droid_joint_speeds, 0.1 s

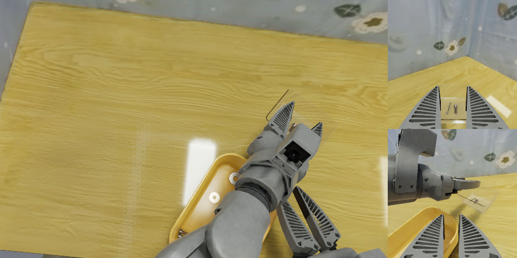R joints -134 1 -8 -163 4 -39 3, 360 -129 106, 86 19 -48, 10 -97 -22, 33. L joints 61 15 41 -126 -27 58 13, 514 -178 112, 65 -61 -45, -69 -73 0, 59. Camera 341 87 655, 28 -7 -96, -5 -100 6

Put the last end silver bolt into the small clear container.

done
